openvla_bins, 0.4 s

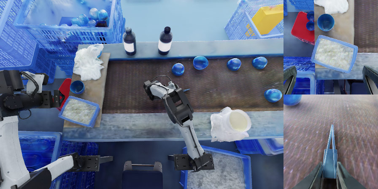R 222 -13 969, 86 -10 51, 33 86 -38, 23. L -391 12 630, 2 -8 100, 100 -2 -2, 98. Camera 918, -2 -37 -93

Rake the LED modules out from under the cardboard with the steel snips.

118 127 118 123 117 89 0 128 128 128 128 128 128 255
